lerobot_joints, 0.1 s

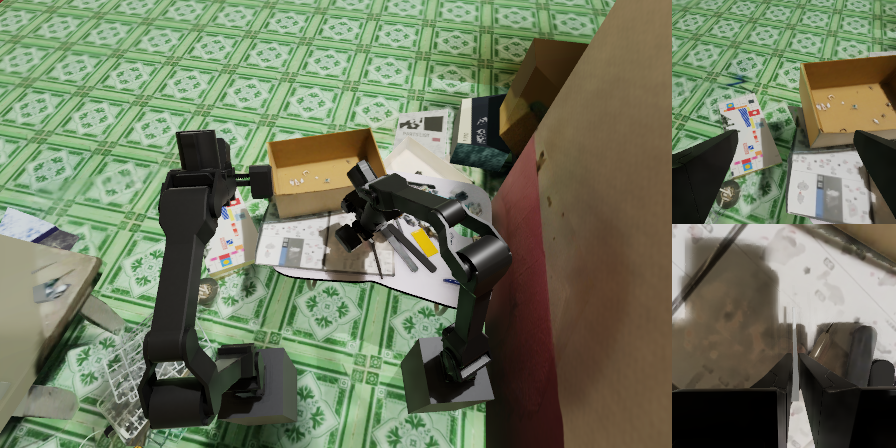R joints 26 107 71 -42 -2 -9, 342 -62 42, 17 12 -98, 57 -82 0, 3. L joints 0 70 74 -45 -1 0, 350 229 291, 76 0 -65, -1 -100 -1, 86. Camera -131 40 861, 53 -3 -85, -7 -100 -1
{"right_j1.pos": 25.6, "right_j2.pos": 107.3, "right_j3.pos": 71.1, "right_j4.pos": -41.8, "right_j5.pos": -1.6, "right_j6.pos": -8.8, "right_grip.pos": 3, "left_j1.pos": -0.4, "left_j2.pos": 69.6, "left_j3.pos": 73.8, "left_j4.pos": -44.9, "left_j5.pos": -0.7, "left_j6.pos": 0.5, "left_grip.pos": 100}

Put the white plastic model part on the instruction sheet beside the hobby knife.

{"right_j1.pos": 27.5, "right_j2.pos": 111.9, "right_j3.pos": 74.6, "right_j4.pos": -40.0, "right_j5.pos": 0.0, "right_j6.pos": -0.3, "right_grip.pos": 0, "left_j1.pos": -0.4, "left_j2.pos": 69.6, "left_j3.pos": 73.8, "left_j4.pos": -44.9, "left_j5.pos": -0.7, "left_j6.pos": 0.5, "left_grip.pos": 100}
